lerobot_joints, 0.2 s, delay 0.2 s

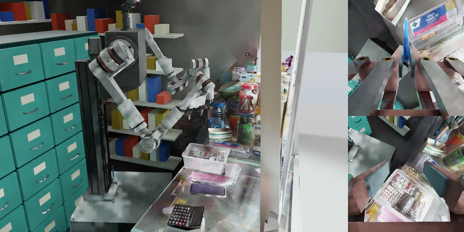R joints 127 -77 -91 -103 65 125 -73, 424 -172 278, -2 62 -79, 93 31 21, 59. L joints -123 -103 150 -95 -22 119 -112, 504 37 202, 7 -1 -100, 66 -75 5, 9. Torso joints 601. Base. Camera 387 -1648 811, -5 94 -34, 100 5 0
{"right_j1.pos": 126.6, "right_j2.pos": -77.3, "right_j3.pos": -90.7, "right_j4.pos": -103.4, "right_j5.pos": 65.1, "right_j6.pos": 125.1, "right_j7.pos": -72.9, "right_grip.pos": 75, "left_j1.pos": -123.5, "left_j2.pos": -102.8, "left_j3.pos": 149.9, "left_j4.pos": -95.3, "left_j5.pos": -22.4, "left_j6.pos": 118.8, "left_j7.pos": -111.6, "left_grip.pos": 11, "t1.pos": 600.9, "forward.pos": 0.0, "left.pos": 0.0, "turn_left.pos": 0.0}

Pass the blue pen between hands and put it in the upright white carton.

{"right_j1.pos": 126.7, "right_j2.pos": -77.3, "right_j3.pos": -90.7, "right_j4.pos": -103.4, "right_j5.pos": 65.1, "right_j6.pos": 125.1, "right_j7.pos": -72.9, "right_grip.pos": 77, "left_j1.pos": -125.2, "left_j2.pos": -101.7, "left_j3.pos": 147.3, "left_j4.pos": -91.9, "left_j5.pos": -23.9, "left_j6.pos": 119.4, "left_j7.pos": -128.4, "left_grip.pos": 1, "t1.pos": 600.9, "forward.pos": -0.1, "left.pos": 0.0, "turn_left.pos": 0.0}
